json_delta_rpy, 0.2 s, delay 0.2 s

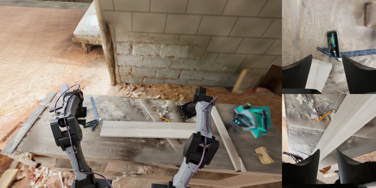R 414 -281 196, 32 14 -94, -81 -46 -35, 40. L 367 389 101, -15 26 -95, 95 31 -7, 74. Camera -48 -34 894, 67 3 -75, 7 -100 3

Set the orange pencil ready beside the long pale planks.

{"right": {"position": {"x": 19.3, "y": 18.4, "z": -27.5}, "rotation": {"roll": 1.9, "pitch": 5.7, "yaw": -11.1}}, "left": {"position": {"x": -6.7, "y": -4.3, "z": -2.2}, "rotation": {"roll": -5.7, "pitch": -0.7, "yaw": -11.1}}}
